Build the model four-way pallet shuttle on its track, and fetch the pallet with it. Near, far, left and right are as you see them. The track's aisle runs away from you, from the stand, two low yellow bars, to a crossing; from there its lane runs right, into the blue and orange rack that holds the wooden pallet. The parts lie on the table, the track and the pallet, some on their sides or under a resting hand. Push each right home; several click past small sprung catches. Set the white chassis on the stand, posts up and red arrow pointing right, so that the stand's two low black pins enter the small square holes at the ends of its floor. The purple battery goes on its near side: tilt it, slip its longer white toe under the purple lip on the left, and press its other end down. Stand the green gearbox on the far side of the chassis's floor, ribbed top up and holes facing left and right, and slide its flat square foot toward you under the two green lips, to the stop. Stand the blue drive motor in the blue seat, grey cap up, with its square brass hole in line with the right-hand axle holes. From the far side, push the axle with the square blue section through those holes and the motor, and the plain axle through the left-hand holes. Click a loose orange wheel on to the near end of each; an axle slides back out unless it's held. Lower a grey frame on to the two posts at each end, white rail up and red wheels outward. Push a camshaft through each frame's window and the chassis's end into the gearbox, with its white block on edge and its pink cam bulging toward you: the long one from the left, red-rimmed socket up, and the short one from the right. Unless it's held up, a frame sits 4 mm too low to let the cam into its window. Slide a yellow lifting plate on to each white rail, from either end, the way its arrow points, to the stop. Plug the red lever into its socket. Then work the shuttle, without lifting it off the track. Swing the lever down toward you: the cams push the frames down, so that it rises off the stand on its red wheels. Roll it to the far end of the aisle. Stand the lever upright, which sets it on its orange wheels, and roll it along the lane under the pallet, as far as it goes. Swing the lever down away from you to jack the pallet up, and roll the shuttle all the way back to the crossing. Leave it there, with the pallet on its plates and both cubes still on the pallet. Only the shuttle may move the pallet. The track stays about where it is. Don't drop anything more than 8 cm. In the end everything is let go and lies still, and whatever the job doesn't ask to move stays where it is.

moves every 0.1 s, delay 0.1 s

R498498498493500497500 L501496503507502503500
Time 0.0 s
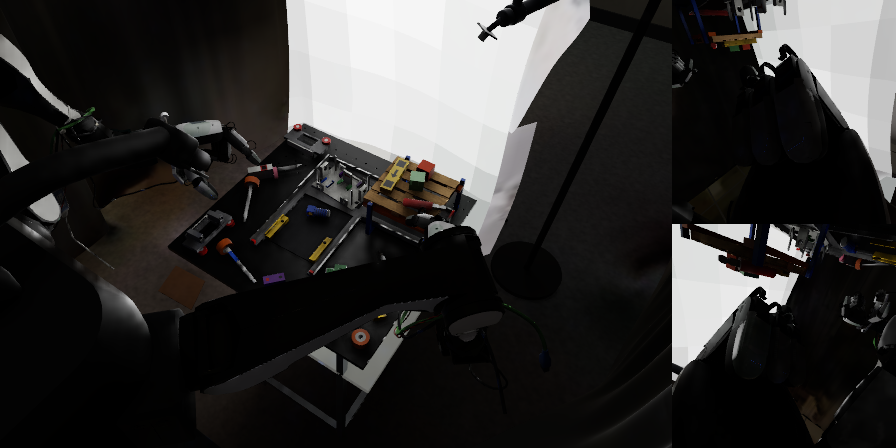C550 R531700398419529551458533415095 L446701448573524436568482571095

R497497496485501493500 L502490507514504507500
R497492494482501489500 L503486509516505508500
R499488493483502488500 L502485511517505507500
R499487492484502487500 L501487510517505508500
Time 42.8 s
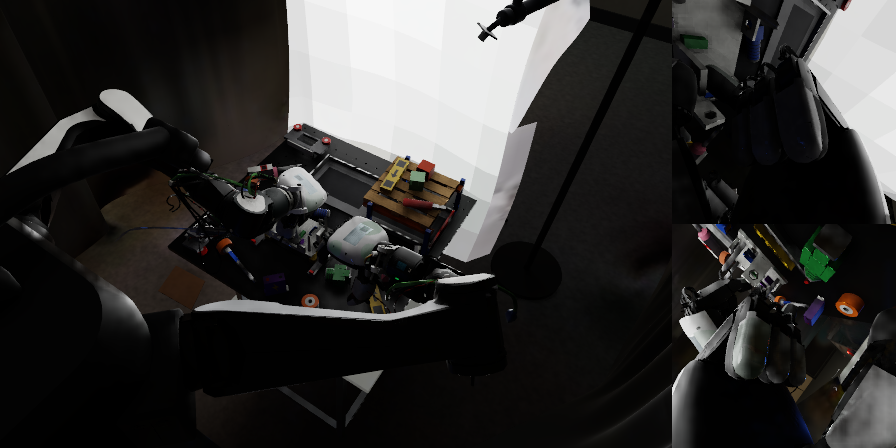C550 R502714393441579484556526422080 L479715424523596485557499582004

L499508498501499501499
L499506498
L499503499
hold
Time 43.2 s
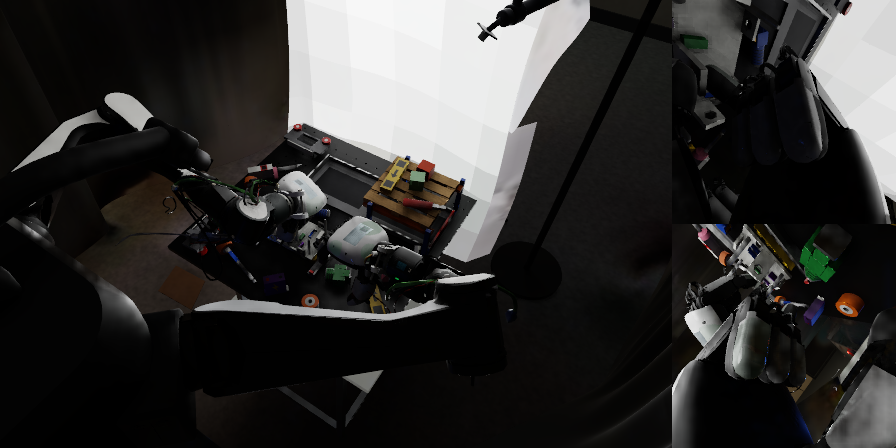C550 R502714393441579484556526422080 L478717423522596486556499583004

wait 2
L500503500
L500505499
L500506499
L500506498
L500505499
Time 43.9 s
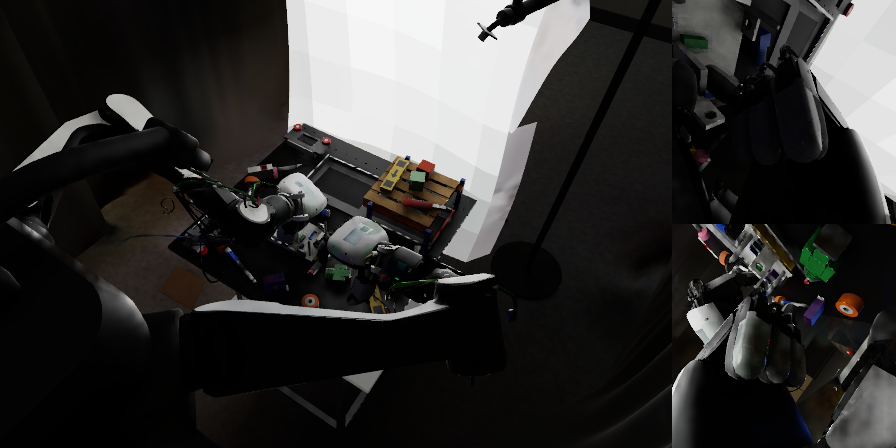C550 R502714393441579484556526422080 L478718424522596486556499583004

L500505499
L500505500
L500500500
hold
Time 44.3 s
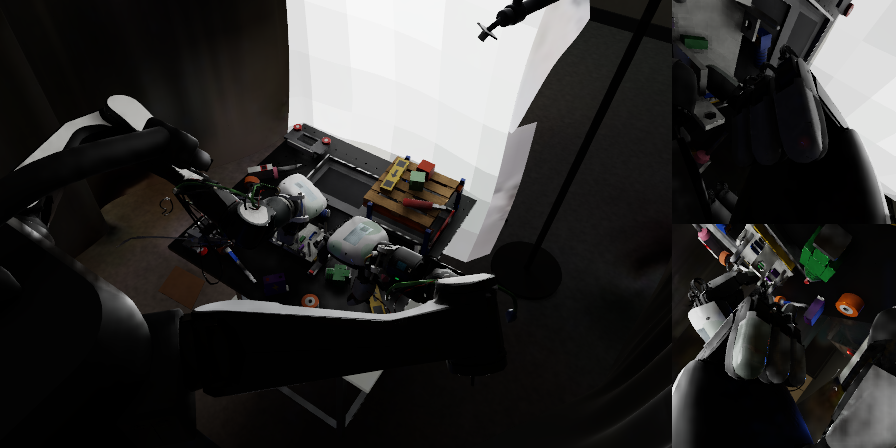C550 R502714393441579484556526422080 L478719424523596487556498583004

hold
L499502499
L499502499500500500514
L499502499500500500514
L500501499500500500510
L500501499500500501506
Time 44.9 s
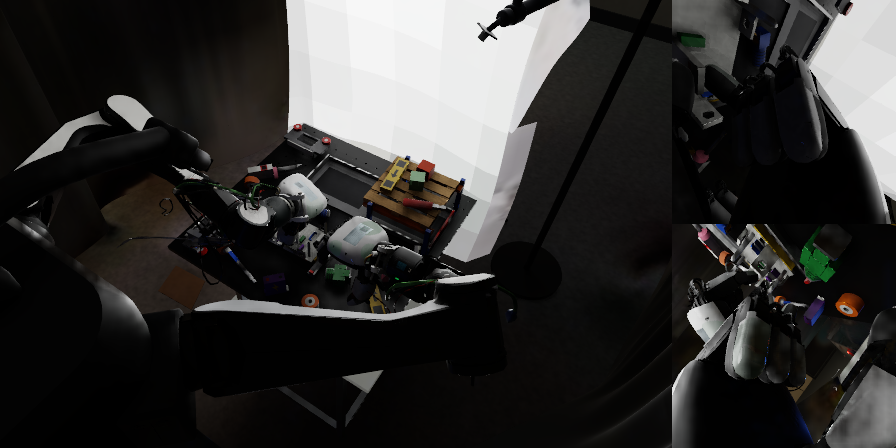C550 R502714393441579484556526422080 L478719424523596487556498583008

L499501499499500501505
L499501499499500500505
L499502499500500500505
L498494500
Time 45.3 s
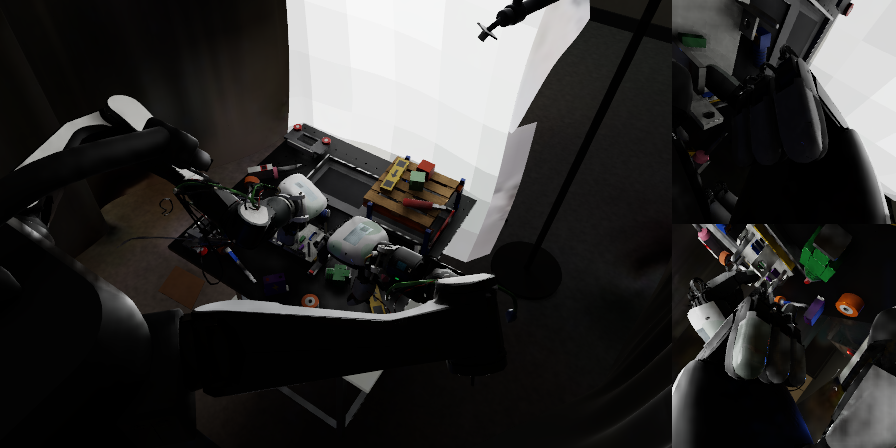C550 R502714393441579484556526422080 L478719424523596487556498583009

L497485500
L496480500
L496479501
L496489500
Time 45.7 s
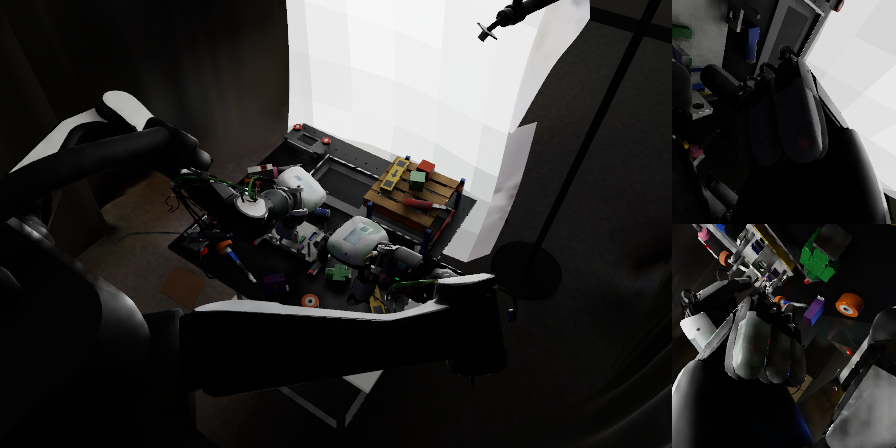C550 R502714393441579484556526422080 L478712424523596488556497583009

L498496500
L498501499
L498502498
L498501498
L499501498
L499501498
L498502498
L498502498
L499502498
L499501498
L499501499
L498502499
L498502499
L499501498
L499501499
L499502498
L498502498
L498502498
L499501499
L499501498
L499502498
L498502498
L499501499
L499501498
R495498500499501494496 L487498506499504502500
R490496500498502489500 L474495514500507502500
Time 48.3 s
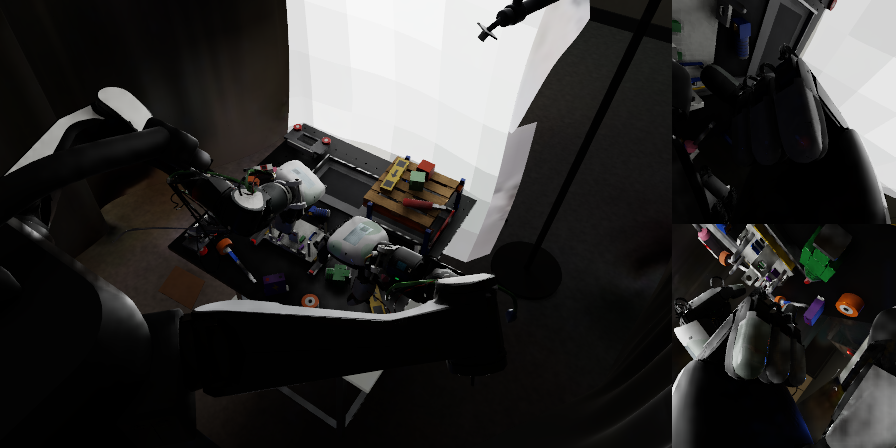C550 R501714393443580484556524421080 L477710425523596487558498582009

R489493499498503489500 L470493519500506502500
R492493499499504489494 L467492523501505502500
R493494499499504487494 L467492523500507501500
R493494499500504487495 L466491522500507501500
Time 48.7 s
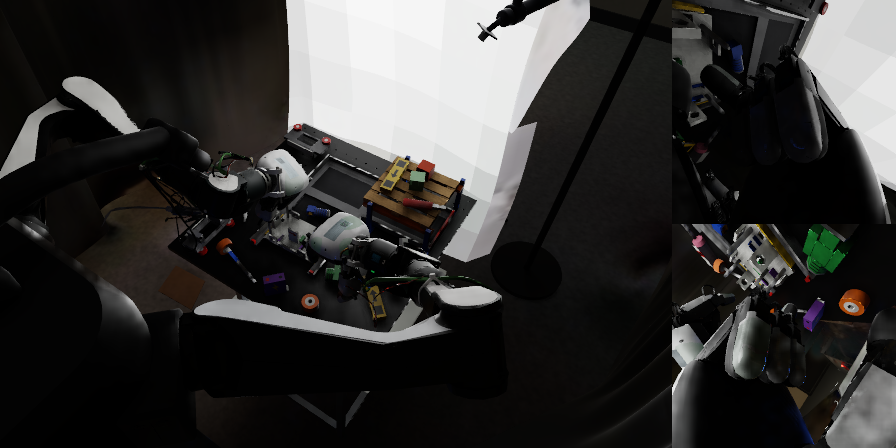C550 R497713393455587483556513418077 L467707432520597485566498575009

R489494499501504485492 L476495515500503501500
R487495499501505483493 L488498507
R484494499502504482488 L497501500
R483494499503504482491 L499502497
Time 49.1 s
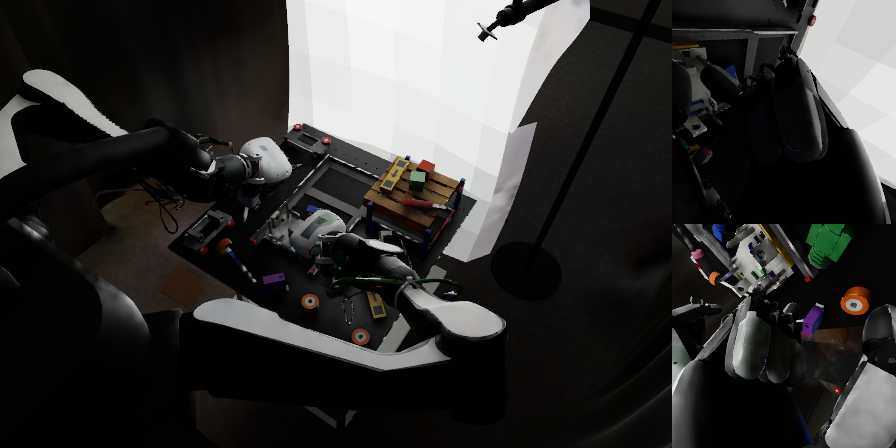C550 R491711393473595485553502415068 L461705436519597485568498574009

R483495500505503481488 L499501497
R481497500504503481491 L499501498
R477498499504503483487 L499501498
R472500497503504486490 L499501498
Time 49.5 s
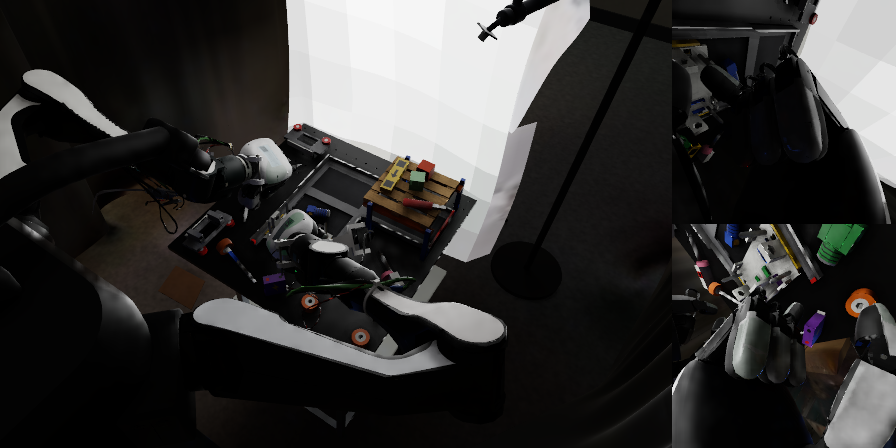C550 R487710393498600492546494412055 L461706436519597485568498573009

R472501499506503485494 L499501498
R471503499506503486500 L499501498
R471504499506504490500 L499502498
R472504499506504494500
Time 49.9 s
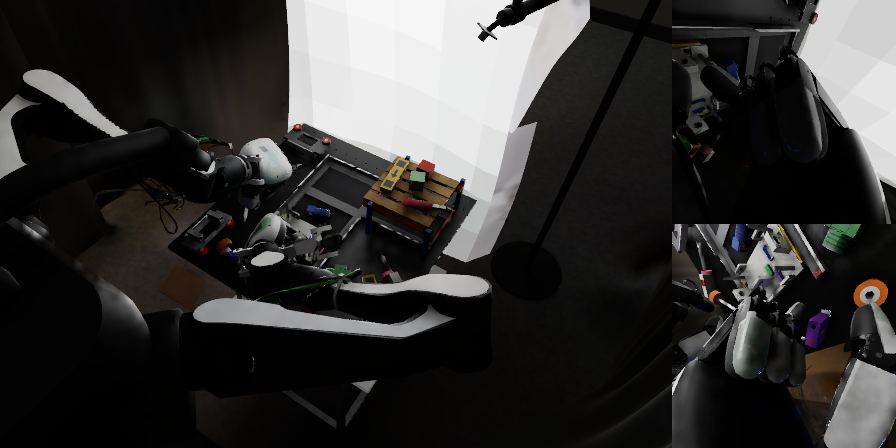C550 R480710393518598499538493408050 L461706436519597485568498573009

R476504498505503496500
R483503498503501498500
R486503499502502500500
R491503500503505499500
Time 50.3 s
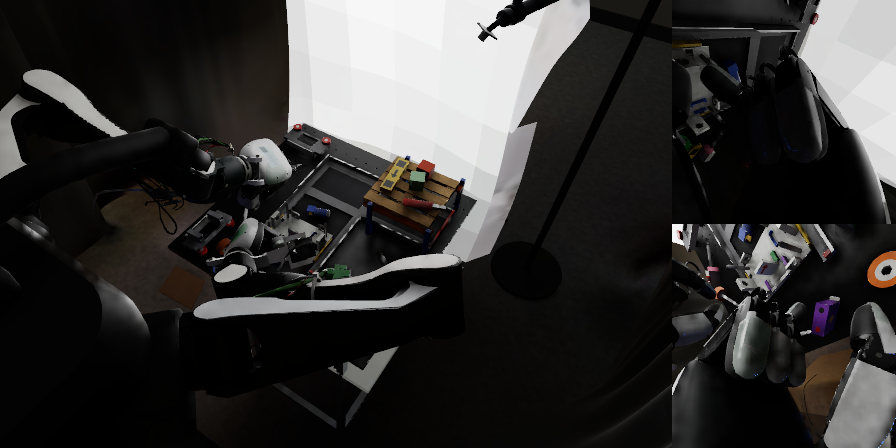C550 R474711393522598504534496406050 L461706436518597485568498573009

R491504500503506498500
R488504499503505499500
R487504499503504499500
R491503499502503499500
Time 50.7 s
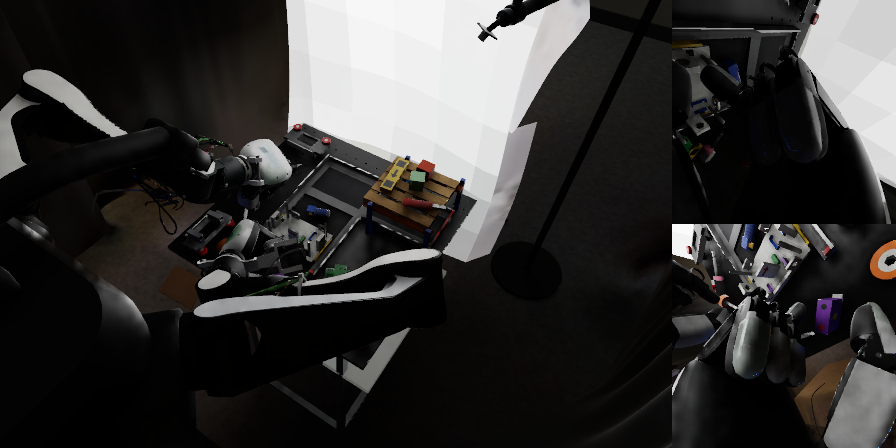C550 R472712393525597506526500403050 L461706436518597485568498573009

R494502499
R497501499
hold
hold
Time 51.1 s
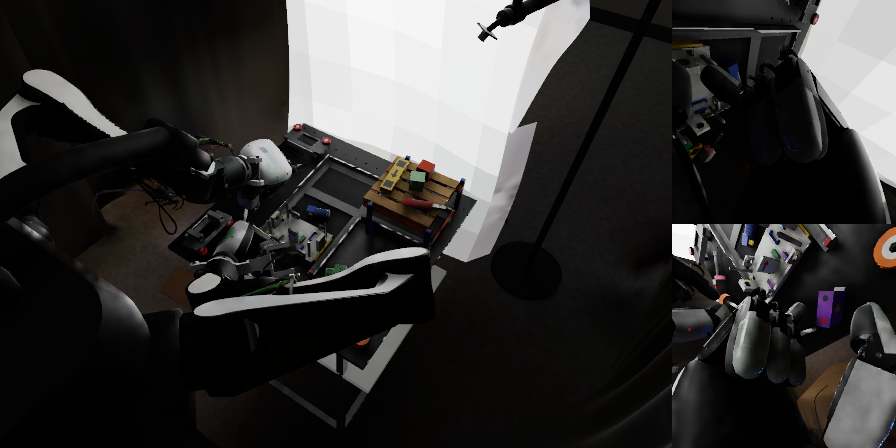C550 R470712393525597507525500403050 L461706436518597485568499573009

hold
hold
R500505503500500500479
R499509506500500501479
R499511507500500501485
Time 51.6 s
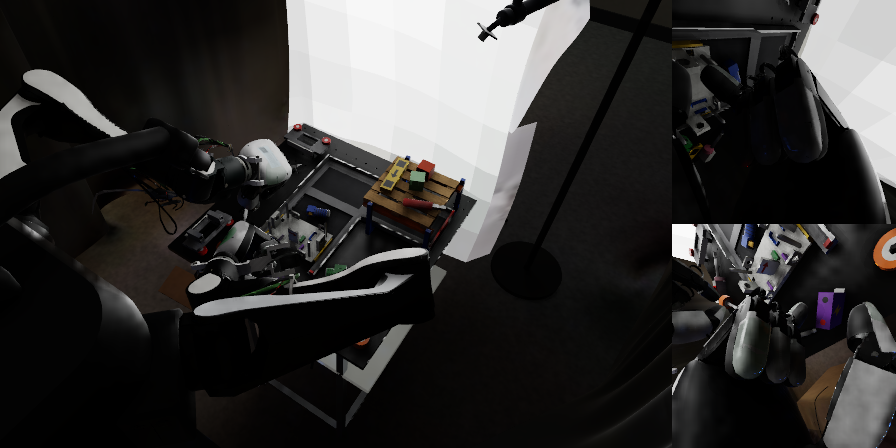C550 R470714394525597507524500403034 L461706436518597485568499573009

R499511506
R499507504
R499506502
R499507501
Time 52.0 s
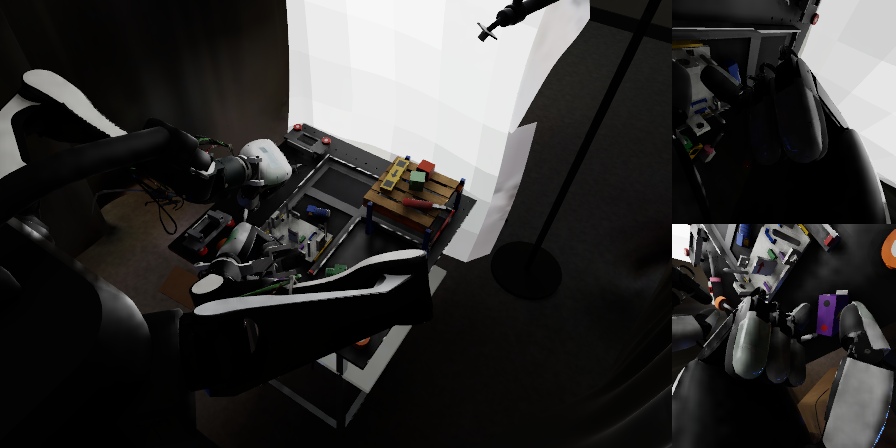C550 R470717395525597507524501403030 L461706436518597485568499573009

R500507500
R500507500
R500507500
R500507500
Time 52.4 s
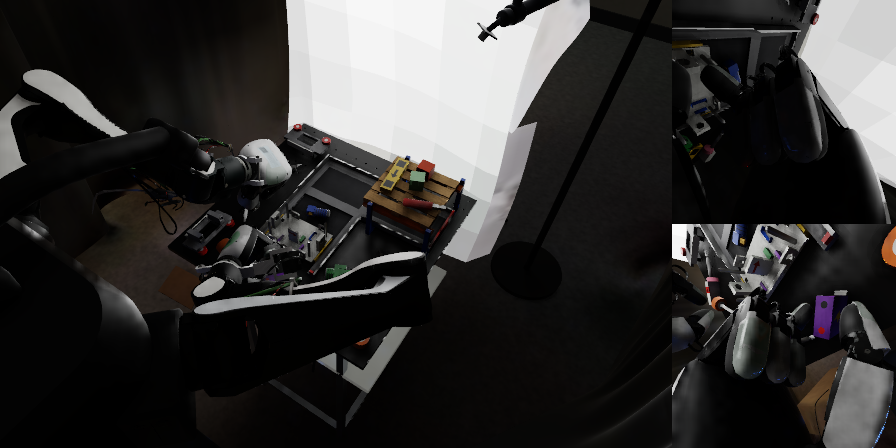C550 R470720395525597507524501403030 L461706436518597485568499573009

R500504500500500500471
R500501500500500500471
R499500500500500500484
R499500500500500500486
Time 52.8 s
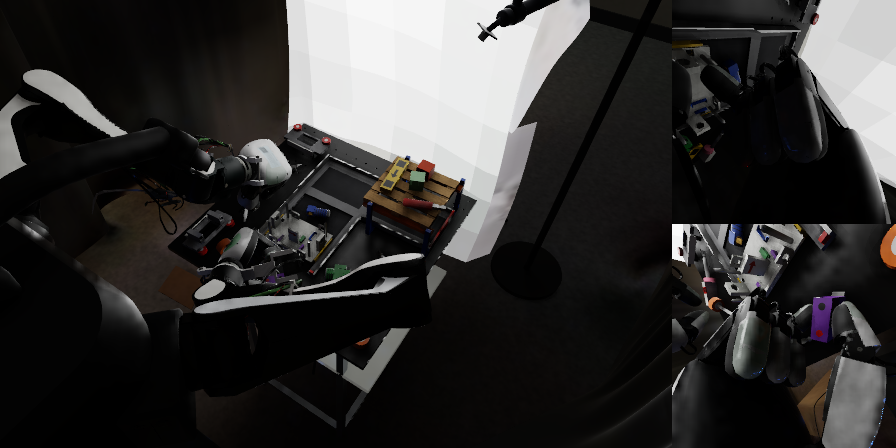C550 R470721395525597507524501403017 L461706436518597485568499573009

R499500500500500501486
R500500500500500501486
hold
hold
hold
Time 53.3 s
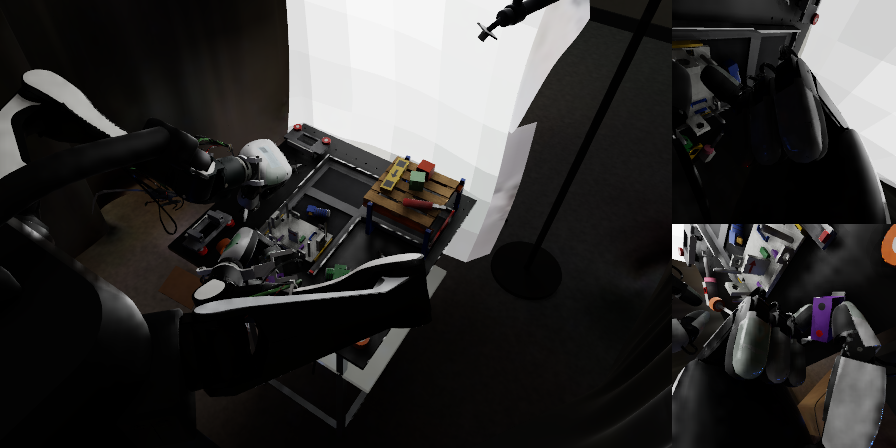C550 R470720396524597507524501403017 L461706436518597485568499573009

hold
R500488500
R500475500
R500479501
R501490501
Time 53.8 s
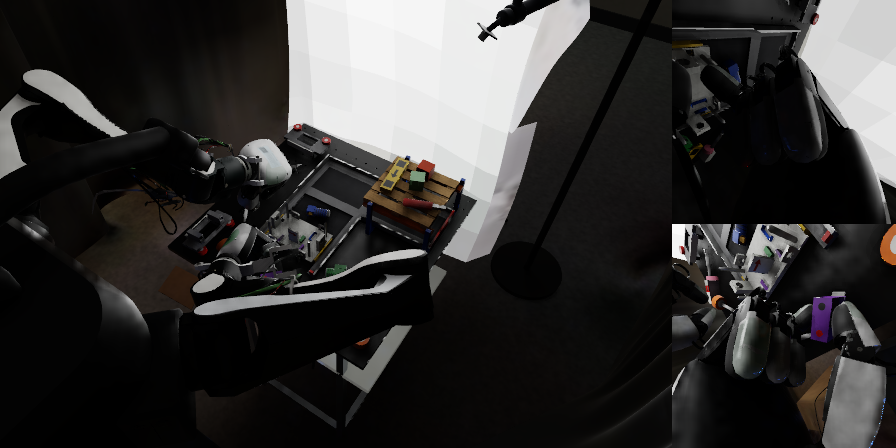C550 R469715396523597507525501403017 L461706436518597485568499573009

R502498499
R502499500
hold
hold
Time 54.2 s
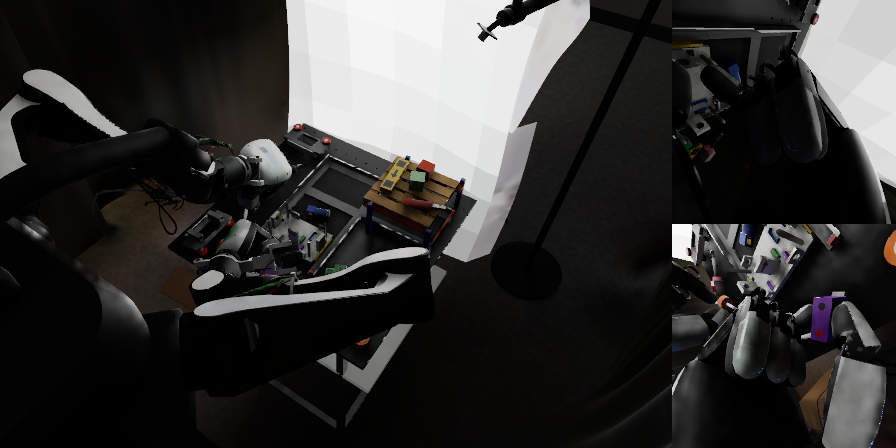C550 R470715395523597506524501403017 L461706436518597485568499573009

hold
R501498500499506505490
R500497500498511511490
R501495501498514513490
R502495501497514512490
R502496501496515512490
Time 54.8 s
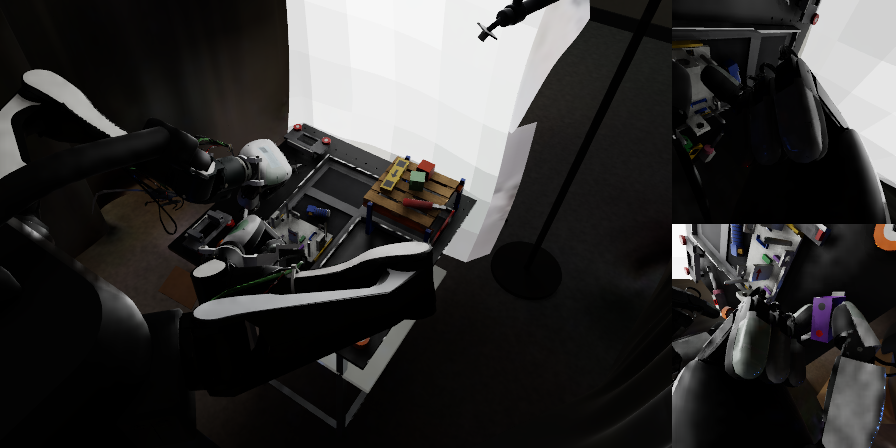C550 R469714395507600499507499400017 L461706436518597485568499573009

R502496501496515513490
R503497502496515512490
R503497502496515511490
R502497502496516512490
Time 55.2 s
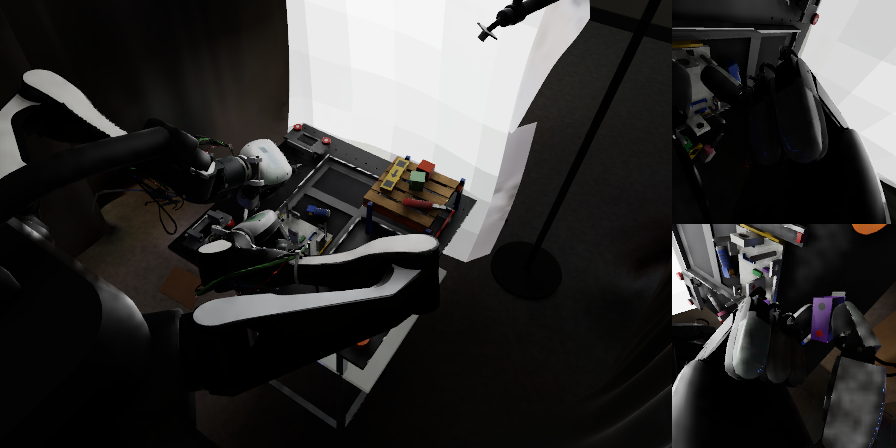C550 R469713394488599494487492401017 L461706436518597485568499573009

R502497502496516512490
R503498502496516511490
R503498501496516511490
R502498501496517511490
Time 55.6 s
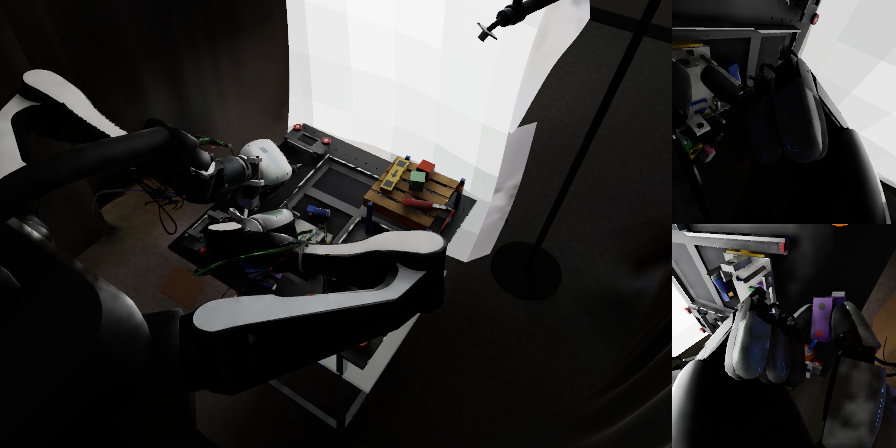C550 R469713395470595493468483407017 L461706436518597485568499573009

R502498501496517511490
R502498502496517511490
R502499501495517511490
R502499502495517510490
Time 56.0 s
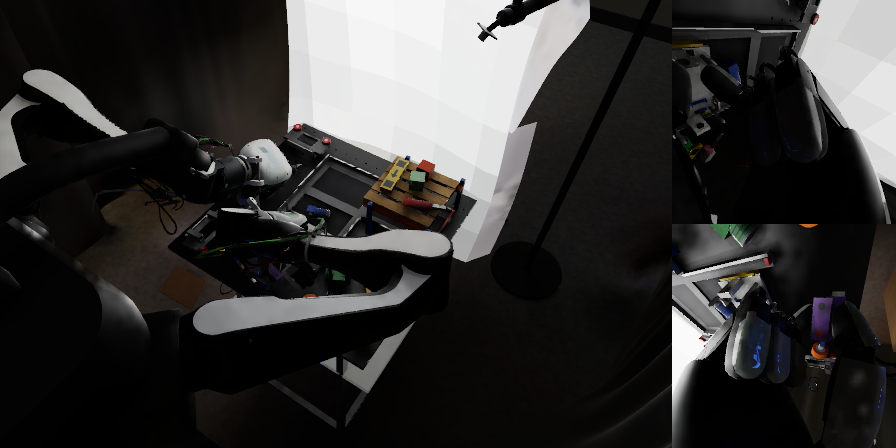C550 R469712395454589496451471418017 L461706436518597485568499573009

R502499501495517510490
R502499501496517510490
R502499501496517510490
R502499501495517510490
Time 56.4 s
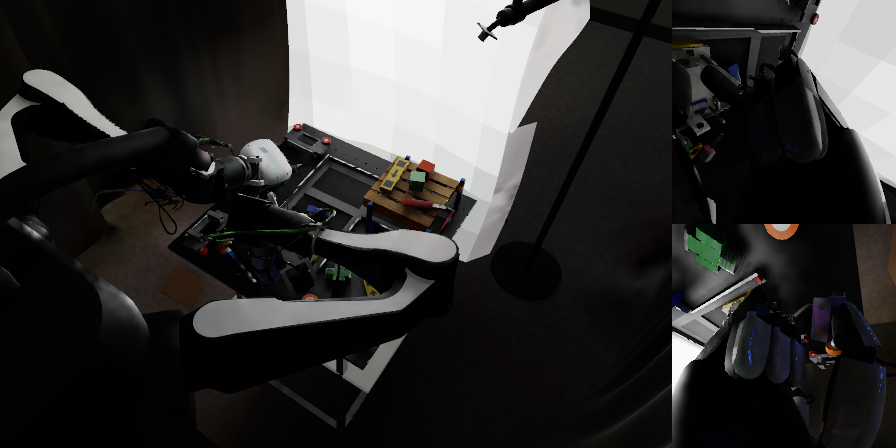C550 R469712394442581503439458433017 L461706436518597485568499573009

R502499501495517510490
R501499501495518510490
R501499501495518509490
R501499501494518509490
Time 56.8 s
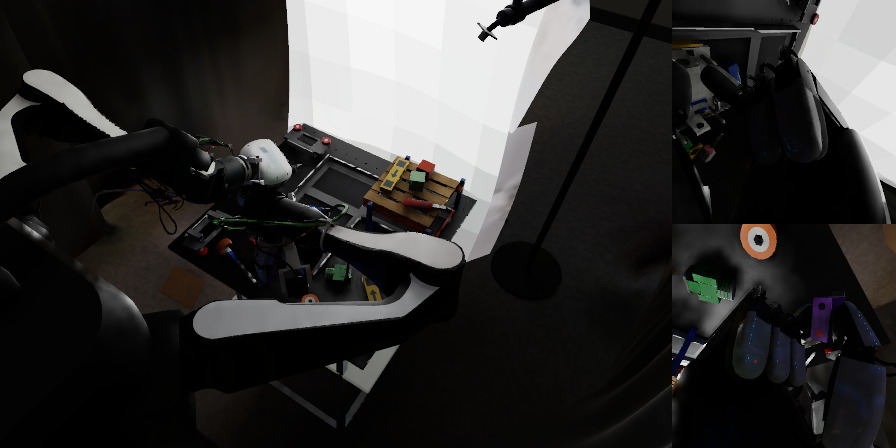C550 R469712395433573512432445452017 L461706436518597485568499573009

R502500501494517509490
R502500501494518509490
R502500501494518509490
R502500500494518509490
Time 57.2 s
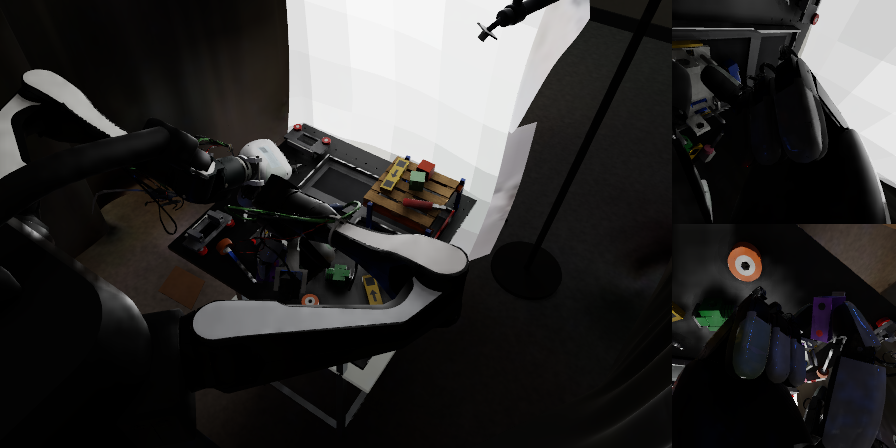C550 R469712395428566523430433474017 L461706436518597485568499573009

R502500501494518508490
R501500500494518508490
R501500500493518508490
R501500499495510505490
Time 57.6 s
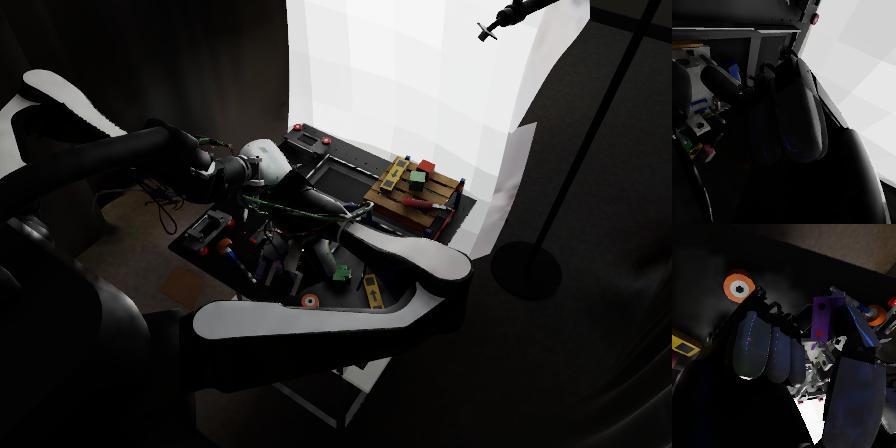C550 R469712395428560536435424496017 L461706436518597485568499573009

R502500500498504502490
hold
hold
hold
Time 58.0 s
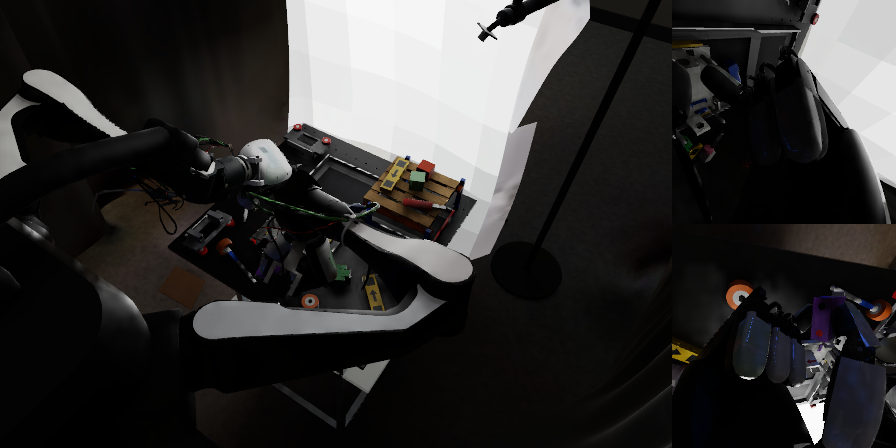C550 R469712395429559537436423500017 L461706436518597485568499573009

hold
R500501500497507503490
R499501500495514506490
R500501499493517507490
R501501499492517507490
R501501500492517507490
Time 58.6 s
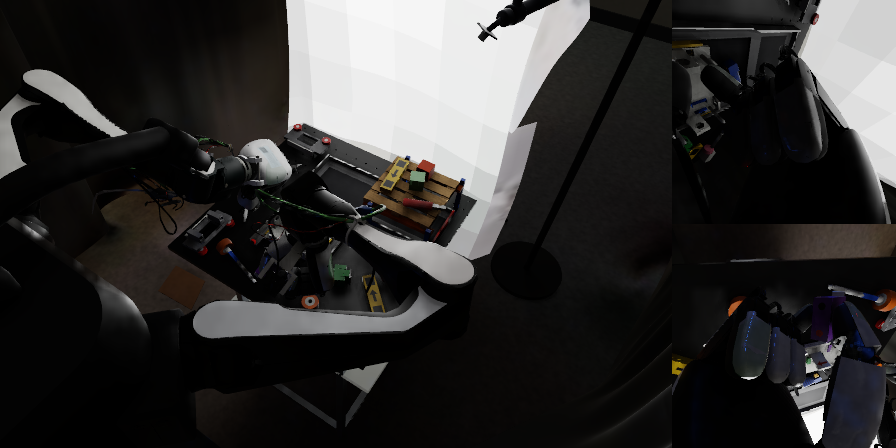C550 R469712395433557547445419519017 L461706436518597485568499573009

R501501500492517507490
R500501499492517506490
R501501499491518506490
R500501499491517506490
